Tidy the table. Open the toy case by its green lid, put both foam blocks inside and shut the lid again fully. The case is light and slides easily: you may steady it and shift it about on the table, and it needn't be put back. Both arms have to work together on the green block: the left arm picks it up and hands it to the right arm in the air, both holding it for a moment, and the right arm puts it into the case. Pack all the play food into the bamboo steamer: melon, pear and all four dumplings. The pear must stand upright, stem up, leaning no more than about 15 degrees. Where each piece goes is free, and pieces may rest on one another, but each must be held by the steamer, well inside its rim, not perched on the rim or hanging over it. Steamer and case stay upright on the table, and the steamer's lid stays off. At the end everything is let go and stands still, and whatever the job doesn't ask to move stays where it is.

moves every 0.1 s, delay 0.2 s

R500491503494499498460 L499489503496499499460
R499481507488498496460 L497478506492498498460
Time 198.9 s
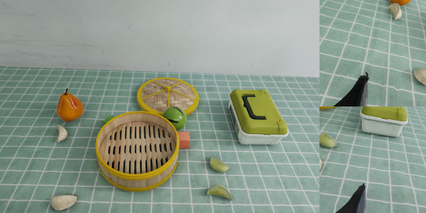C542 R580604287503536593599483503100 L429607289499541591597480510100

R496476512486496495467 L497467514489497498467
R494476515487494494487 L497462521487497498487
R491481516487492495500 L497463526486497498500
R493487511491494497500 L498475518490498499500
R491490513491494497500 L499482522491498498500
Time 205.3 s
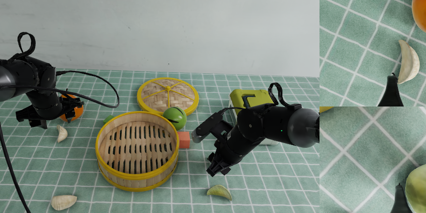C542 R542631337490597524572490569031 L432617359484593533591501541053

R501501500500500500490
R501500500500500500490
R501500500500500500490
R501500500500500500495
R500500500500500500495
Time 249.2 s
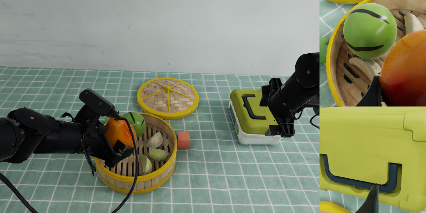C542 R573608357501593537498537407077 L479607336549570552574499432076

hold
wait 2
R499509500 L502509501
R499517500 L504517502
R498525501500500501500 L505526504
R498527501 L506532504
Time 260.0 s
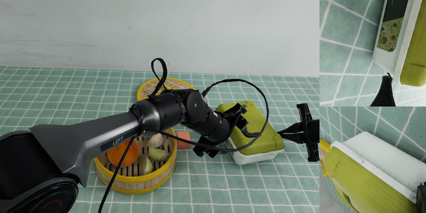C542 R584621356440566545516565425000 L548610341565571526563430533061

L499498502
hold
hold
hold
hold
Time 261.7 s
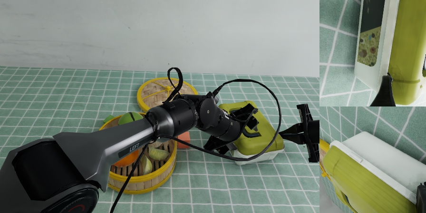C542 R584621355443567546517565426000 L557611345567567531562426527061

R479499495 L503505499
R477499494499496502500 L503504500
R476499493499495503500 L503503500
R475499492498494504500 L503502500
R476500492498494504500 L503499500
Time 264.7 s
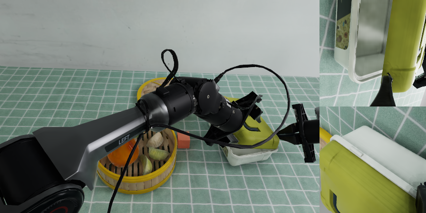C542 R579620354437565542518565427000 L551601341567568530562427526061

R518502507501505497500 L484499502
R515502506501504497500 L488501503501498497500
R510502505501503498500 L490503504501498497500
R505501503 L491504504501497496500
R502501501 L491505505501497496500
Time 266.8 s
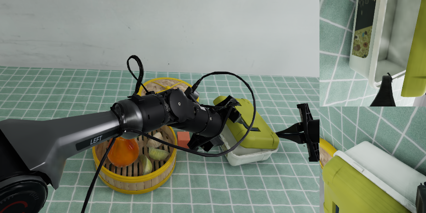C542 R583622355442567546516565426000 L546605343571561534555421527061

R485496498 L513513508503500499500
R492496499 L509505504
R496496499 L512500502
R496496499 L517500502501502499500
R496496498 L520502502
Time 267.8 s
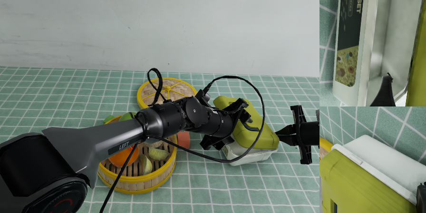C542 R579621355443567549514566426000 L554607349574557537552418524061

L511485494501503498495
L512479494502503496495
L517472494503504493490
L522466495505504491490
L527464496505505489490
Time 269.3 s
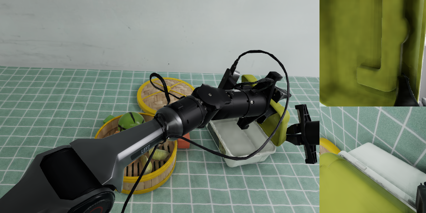C542 R584619353443566548514566426000 L572585351589526538525404508035

R525498495 L477496486493500514515
R519499496 L479498487494500513507
R515500497 L483501490495500511500
R511501499 L486503492495500510500
R509501500 L488503493496500509500
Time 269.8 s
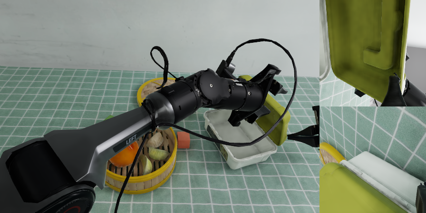C542 R591618351442566548514566426000 L565582347584541537538409515049

R507502501 L490502493497500507500
R507502501 L491500494497500506500
R507502501 L491499494497500506500
R507502501 L491501494497500506500
R506502500 L493500496498501505500
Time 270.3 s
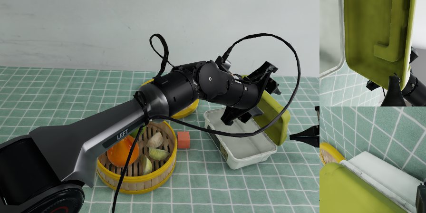C542 R591618351442566548514566426000 L561582345580549535546413519049

R503502500 L495498498500501503500
L497498498
L498498499
hold
hold
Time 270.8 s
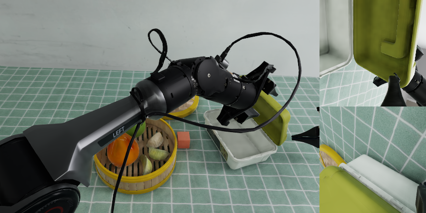C542 R593618351443566548514566426000 L559581344578552534548415520049

L499502499
L499502499
hold
hold
hold
hold
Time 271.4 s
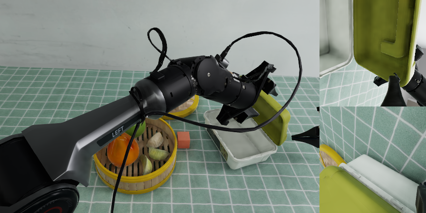C542 R593618351443566548514566426000 L559582344578553534549415520049

hold
R501490495502496498500 L489496500498499501500
R501480490503493497500 L478492500497498501500
R501473489506490495500 L466492504495496502500
R500469491508489493500 L459493508494494503500
R499469493508488492500 L457495509492494503500
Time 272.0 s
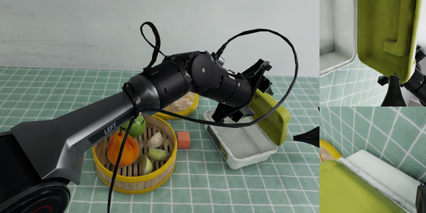C542 R593615349441566546520567429000 L553580344576555534551417522049

R499478496506492494500 L471498506493496502500
R498479496506493493500 L471501506493496502511
R496478496508493492500 L467504507493495502511
R495473495509491490500 L461505508492494502505
R495478497507493492500 L470503507493495501500
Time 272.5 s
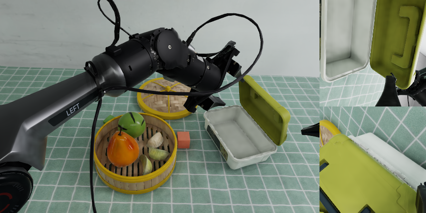C542 R593607347442568544535570438000 L538578348571561535553421531060

R493478497507493492500 L470503507493495501500
R491478497508492491500 L468504506492495501500
R489474497510491490500 L463506506490495502500
R491479498508493492500 L472505505492496501500
R490479498508493493500 L471506506492496501500
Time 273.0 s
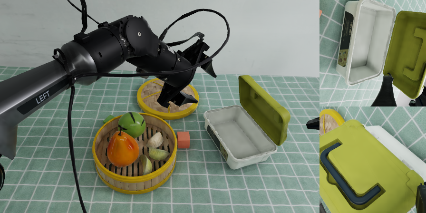C542 R591598346445570545550571451000 L521579353565568535554427543060

R488478498509492492500 L468506507492495500500
R486475498510491491500 L464508507491494501500
R489480499508493493500 L473506506493496500500
R488481500508493493540 L473507506493496501500
R485480499508492492540 L469509506492495501500
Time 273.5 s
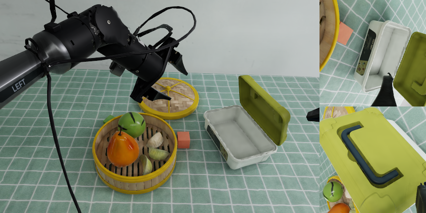C542 R587591345448571547562570463006 L507581357560573533553433552060

R482477499509490491540 L465511507491495501500
R486481500508492493528 L473508507493496500500
R485483500508492493514 L473510507493496500500
R482483500508491493500 L471513509493495501500
R479481501509489492500 L467516510492495501500
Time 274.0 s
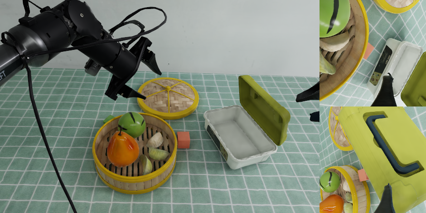C542 R582586345449572547571566476060 L494583359556577531551439560060

R485484501508492494500 L476513509494496501500
R484485501507492494500 L475515509494496501500
R481485501508491493500 L472518510494495501500
R478484502509489492500 L468522511493495502500
R482486502507491494500 L475518509495496502500
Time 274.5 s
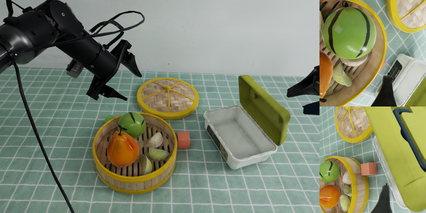C542 R575581346449573545579560493060 L481589363551581527548446569060

R482488502507491494500 L477522508495496502500
R480489502507490494500 L476527509494495502500
R477489503508488493500 L472533510493494503500
R481491502506491494500 L478528507494495502500
R481494502506491494500 L482533506493495502500
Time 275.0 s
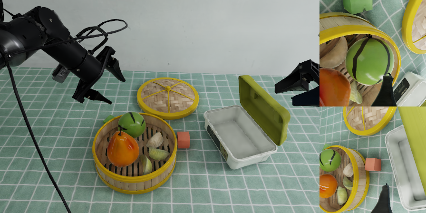C542 R568578347448573544584554508060 L471596367547584526545452575060

R479497503505490494500 L485538505491495502500
R476497504506487493500 L485546506489495503500
R470499506507484491500 L488546506489495503500
R466501506508482490500 L492541505491495503500
R464505506508481489500 L497525503494496501500
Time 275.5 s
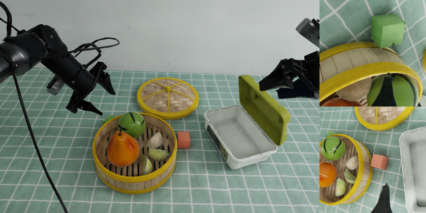C542 R559576348448575540585545526060 L464611369542589519543462582060

R464507507508480489500 L499513503497497500500
R465510507508480488500 L501505502
R466513507508480488500 L501503502
R467516507508480488500 L501503502
R469518507508480488500 L501503502
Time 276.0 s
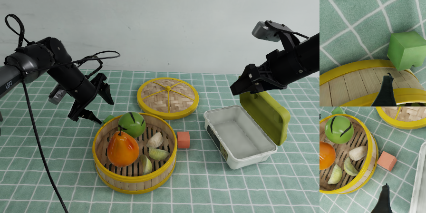C542 R544580351450580533579528554060 L463616369540590516542467585060

R471520507508480488500 L501503502
R473522507508480488500 L501502501
R476524507508480488500
R477526507508480488500
R480527507508480488500
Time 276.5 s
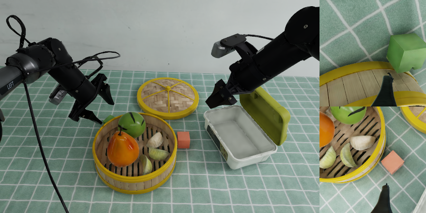C542 R533590353455586524562510578060 L463617369540590516541467585060

R481528507509480488500
R484529508509480488500
R485529508508480489500
R490518507506487493500
R492516506505488494500
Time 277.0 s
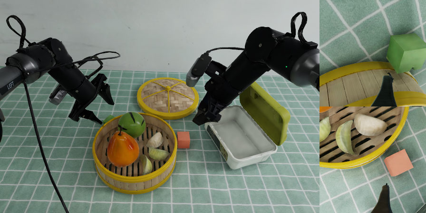C542 R527605354465592517534495594060 L463617369540590516541467585060

R493514506504489494500
R493515505504489494500
R493513503503491495500
R494511502502492496500
R495508502502493497500
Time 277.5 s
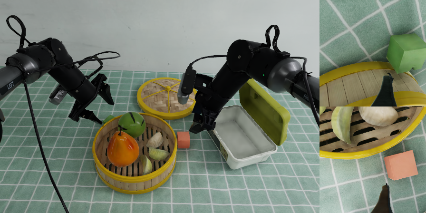C542 R525612356470594515519491598060 L463617369540590516541467585060

R496507501502494497500
R496507501502495497500
R496507501502495498500
R495507501502494498500
R496505500502496498500
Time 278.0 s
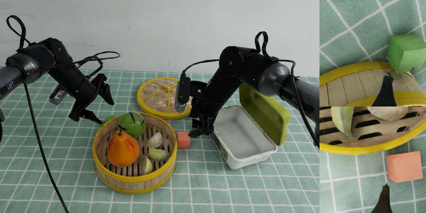C542 R525615356473595513511489599060 L463617369540590516541467585060

R496502501
R496499501
R496499501
R496499501
R496499501
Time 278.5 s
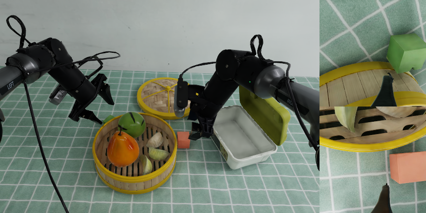C542 R524616355474596513507489599060 L463617369540590516541467585060

R497499502
R498499502
R499499502
hold
hold
hold
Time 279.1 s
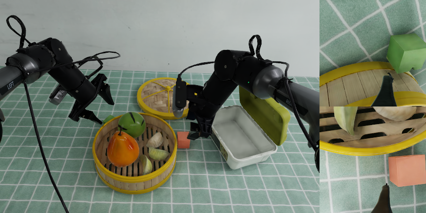C542 R524616356474596514507488599060 L463617369540590516541467585060

R498508501498498500500
R496517502497496500500
R494527502496496499500
R493533500495496499500
R493528500497497500500
R494521500
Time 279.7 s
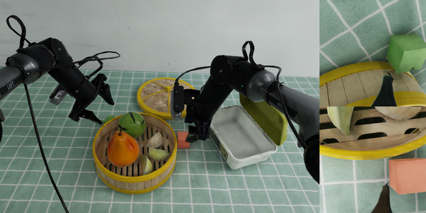C542 R523624357475596510504491599060 L463617369540590516541467585060

R494514501
R496513499
R497510497498500501495
R498507496498500501495
R499504496498500501490
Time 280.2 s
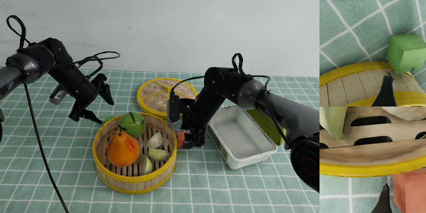C542 R521630358475596510502490599058 L463617369540590516541467585060

R499503497498500501490
R499503497499500500490
R499503497499500500490
R499503497499500500490
R499501498499500500490
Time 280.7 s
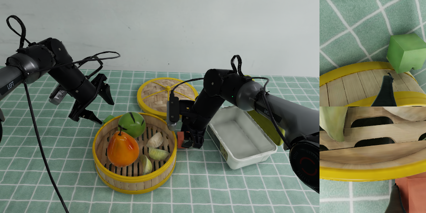C542 R521631357475596509503491600040 L463617369540590516541467585060

R500501499499500500490
R500500499499500500490
R500500499500500500495
R500500499500500500495
R500500500500499500495
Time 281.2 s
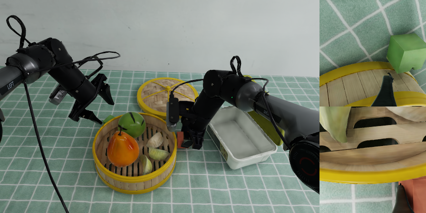C542 R521631357474596509503491600035 L463617369540590516541467585060

R500500500500499500505
hold
hold
R501488500
R502477500501499499500
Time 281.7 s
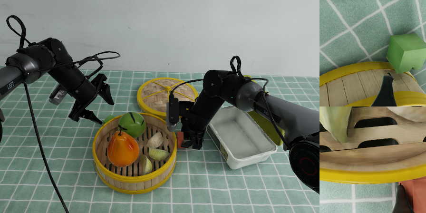C542 R521630357474596509502491600035 L463617369540590516541467585060

R512461503507496495500
R522449505513493491500
R536446508517490487500
R546451509517488485500
R548467507512489485500
R545481507508492486500
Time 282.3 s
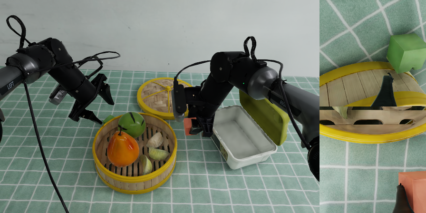C542 R530613359484596522487476596035 L463617369540590516541467585060

R539488506505494488500
R532491504504495490500
R525491503503496492500
R521495502502497493500
R518498502501498494500
